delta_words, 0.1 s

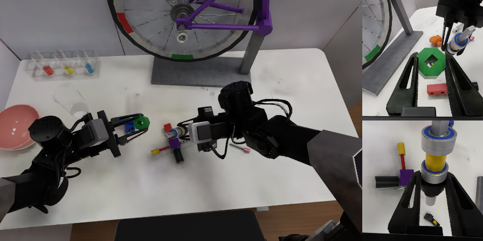R 6 555 226, -83 54 12, -15 -44 89, 26. L -97 488 218, 90 8 43, 39 29 -87, 32. Camera 696, 0 91 42, 100 0 0

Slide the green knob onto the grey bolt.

R close 26 L right 26 up 35 near 45 tipaway 7 cw 11 tipright 1 close 32
